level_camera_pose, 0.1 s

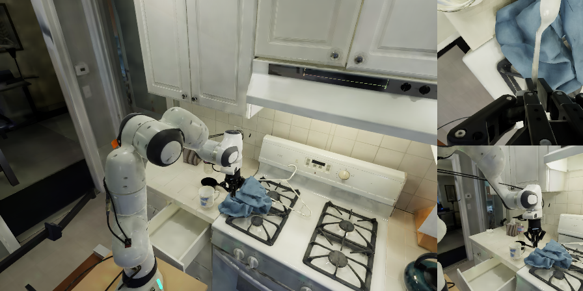R 72 835 903, 3 100 -9, 92 1 40, 6. Camera 980, 0 52 86, 100 0 0
R518709476503600491592501540006

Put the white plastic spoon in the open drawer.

R511704471500599489590504544000
